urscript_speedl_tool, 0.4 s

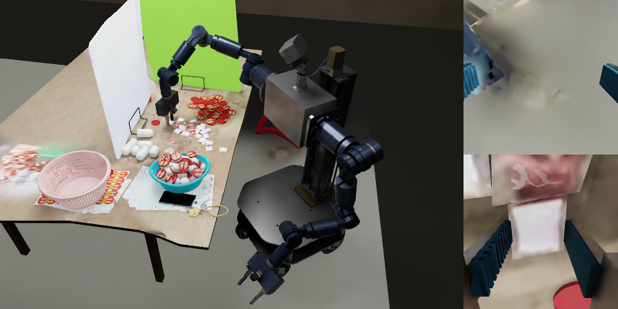R -351 1253 1735, 0 100 0, -44 0 -90, 38. L 61 1464 808, -63 69 -36, -49 1 87, 92. Base. Head -52 41. Camera 1266, 0 66 76, 100 0 0

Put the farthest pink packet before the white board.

speedl(in_tool([-0.070, -0.010, -0.120, -0.01, -0.01, 0.35]), a=5) # right
rq_move(162) # right
speedl(in_tool([0.000, 0.000, 0.000, 0.00, 0.00, 0.00]), a=5) # left
rq_move(1) # left
set_base([0.000, 0.000, 0.000])
set_head([0.00, 0.00])
